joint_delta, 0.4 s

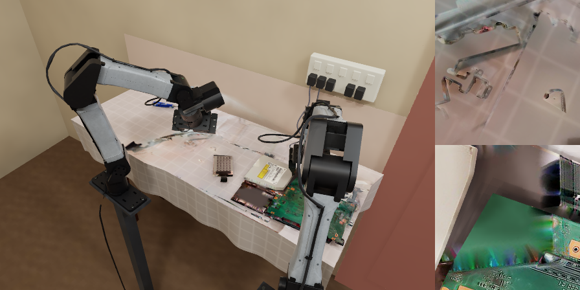R joints 25 113 89 -57 -2 -5, 371 -130 73, 13 10 -99, 50 -86 -2, 72. L joints -32 80 54 -47 -31 -59, 289 234 115, 49 30 -82, 52 -85 0, 92. Camera -347 -379 783, 59 49 -64, 64 -77 0

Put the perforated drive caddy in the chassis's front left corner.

R575481501521522572508 L640422493490618722506
